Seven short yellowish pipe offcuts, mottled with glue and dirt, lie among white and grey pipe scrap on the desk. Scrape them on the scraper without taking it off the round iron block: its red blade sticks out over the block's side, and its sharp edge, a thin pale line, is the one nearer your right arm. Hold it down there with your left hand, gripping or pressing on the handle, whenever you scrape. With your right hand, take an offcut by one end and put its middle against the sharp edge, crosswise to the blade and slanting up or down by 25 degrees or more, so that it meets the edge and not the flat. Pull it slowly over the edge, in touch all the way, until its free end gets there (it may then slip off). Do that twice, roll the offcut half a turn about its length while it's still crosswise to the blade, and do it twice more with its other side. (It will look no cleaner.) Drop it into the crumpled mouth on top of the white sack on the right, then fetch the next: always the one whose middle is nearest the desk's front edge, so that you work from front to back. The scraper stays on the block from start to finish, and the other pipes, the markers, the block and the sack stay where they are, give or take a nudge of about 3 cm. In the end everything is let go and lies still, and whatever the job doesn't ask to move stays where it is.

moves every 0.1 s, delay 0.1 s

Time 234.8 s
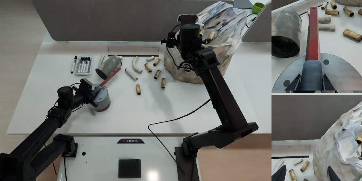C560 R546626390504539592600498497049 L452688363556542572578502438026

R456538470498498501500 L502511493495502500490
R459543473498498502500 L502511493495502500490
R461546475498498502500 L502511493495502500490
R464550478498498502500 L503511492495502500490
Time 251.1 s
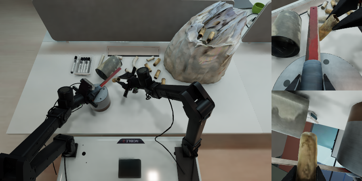C560 R477689380417538540469528409023 L452688363556542571578503438026

L503511493495501500490
L502511493495501500490
L502511493495501500490
L502511493495502500490
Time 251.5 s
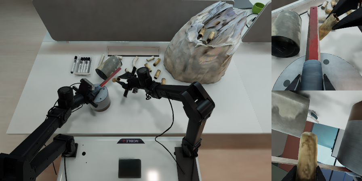C560 R477689380417538540469528409023 L452688363555542572578503438026

L502511493495502500490
R498498501 L502511493494502500490
R496497503 L502511493495502500490
R494495505 L502511493495502500490
R494495506 L502511493495501500490
R496499504 L502511493495501500490
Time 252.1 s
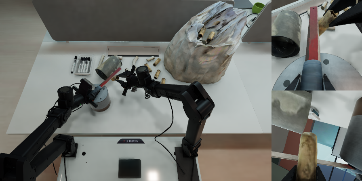C560 R475687381416537540469528409023 L452688363555543572578503438026

R497499503 L502511493495502500490
R498497501 L503511493495502500490
R500494500 L503511492495502500490
R502491499 L502511493495502500490
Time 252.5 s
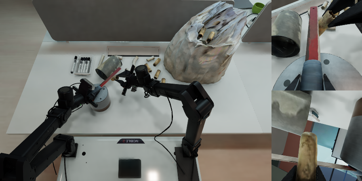C560 R475687381417538540469527409023 L452688363555542572578503438026

R503489497 L502511493495502500490
R504487497 L503511492495502500490
R504486497 L503511492495502500490
R504486496 L503511493495502500490
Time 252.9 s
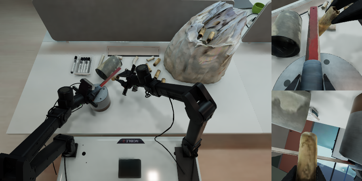C560 R476685380417539540469527409023 L452688363555542572579503438026

R505485496 L503511492494502500490
R505485497 L503511492494502500490
R504485497 L503511492495502499490
R504485496 L503511492495503499490
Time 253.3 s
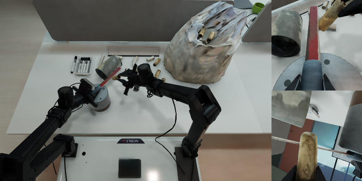C560 R478681378417539540468527409023 L452688363555543572579503438026

R504485496 L503511492495503500490
R506492495 L503511492494503500490
R509503493 L503511492495502500490
R511511491 L503511492495502500490
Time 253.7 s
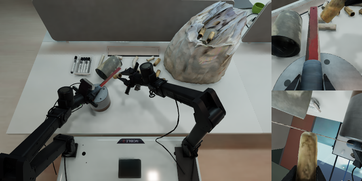C560 R481679376417538541468527409023 L452688363555542572579503438026

R510511492 L503511492494502500490
R501511499 L503511492494502499490
R494513505 L503511492494502499490
R487519510 L503511492494502500490
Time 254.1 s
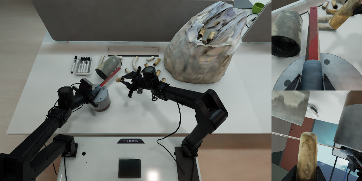C560 R482683375417538541468527409023 L452688363555542572579503438026

R483522513 L503511492494502500490
R483512513 L503511492494502499490
R485502513 L503511492494502499490
R488494511 L503511492495503499490
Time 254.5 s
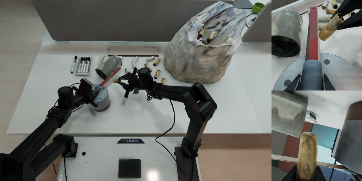C560 R476689379417538540469528409023 L452688363555543572579503438026

R491494508 L503511492495502499490
R495497505 L503511492494502500490
R497499503 L503511492494502500490
R498497502 L503511492494503500490
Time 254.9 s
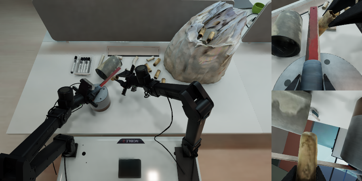C560 R474687381417538540469527409023 L452688363555543572579503439026

R499495501 L503511492495503500490
R501492499 L503511492495502500490
R503489498 L503511492495502500490
R504487497 L503511492495503500490
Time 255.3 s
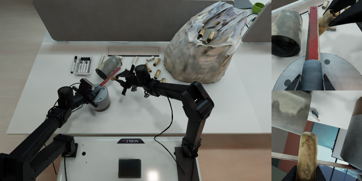C560 R475686381417539540469527409023 L452688363555543572579503439026

R504486496 L503511492495503499490
R504486496 L503511492495503500490
R504485497 L503511492495502500490
R504485497 L503511492495502500490
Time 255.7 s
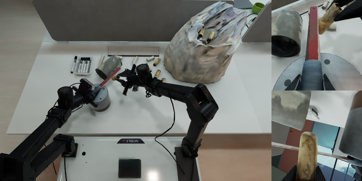C560 R477683379417540540469527409023 L452688363555542572579503438026

R505484497 L503511492495503500490
R505484497 L503511492494503500490
R504484496 L503511492495503500490
R505486495 L503511492495502500490
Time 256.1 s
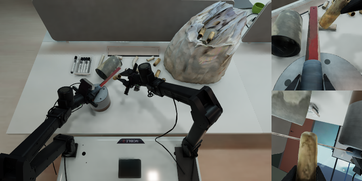C560 R479678378417539541468527409023 L452688363555543572579503438026

R507491494 L503511492495502500490
R515488493502500498490 L503511492495503500490
R522479493505500496490 L503511492495503499490
R531463500515501492490 L503511492495502499490
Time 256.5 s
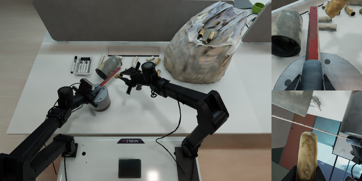C560 R484671375417536543468531411023 L452688363555543572579503438026

R536456506522502487490 L504511492495502500490
R541452513529504480490 L503511492494502500490
R544453517533505474490 L503511492494502499490
R548458519533506469490 L503511492494503499490
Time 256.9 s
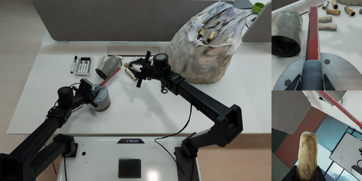C560 R498651380426534559474566429023 L452688363555542572579503438026

R549461520532506467490 L503511492494503499490
R551463521530506465490 L503511492494502500490
R552464521528506463490 L503511492494502500490
R554466522525507460490 L503511492494502500490
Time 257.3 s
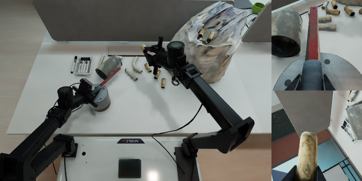C560 R520632389449531580507594468023 L452688363555543572579503438026

R555467523522507458490 L503511492495502500490
R557471524519507457490 L503511492495502499490
R558475524516507455490 L503511492495502499490
R559478525512507454490 L503511492494502500490
